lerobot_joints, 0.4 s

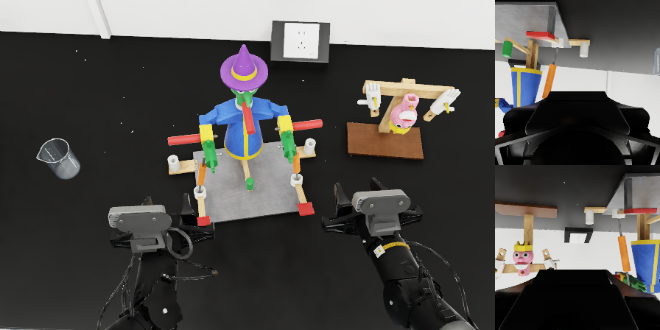R joints 14 97 -46 10 -25 -7, 457 -213 154, 93 9 -35, -9 100 -1, 60. L joints -38 103 -55 -71 -39 45, 435 117 154, 94 2 -35, -4 100 -7, 59. Camera 135 -4 824, 49 -2 -87, -3 -100 1
{"right_j1.pos": 13.5, "right_j2.pos": 96.6, "right_j3.pos": -45.7, "right_j4.pos": 10.0, "right_j5.pos": -25.3, "right_j6.pos": -7.0, "right_grip.pos": 70, "left_j1.pos": -38.3, "left_j2.pos": 102.9, "left_j3.pos": -54.9, "left_j4.pos": -71.2, "left_j5.pos": -38.5, "left_j6.pos": 44.7, "left_grip.pos": 68}

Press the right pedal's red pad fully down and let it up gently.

{"right_j1.pos": 8.0, "right_j2.pos": 91.8, "right_j3.pos": -42.6, "right_j4.pos": 10.0, "right_j5.pos": -24.8, "right_j6.pos": -7.1, "right_grip.pos": 70, "left_j1.pos": -34.3, "left_j2.pos": 98.3, "left_j3.pos": -51.8, "left_j4.pos": -70.7, "left_j5.pos": -38.5, "left_j6.pos": 44.2, "left_grip.pos": 70}
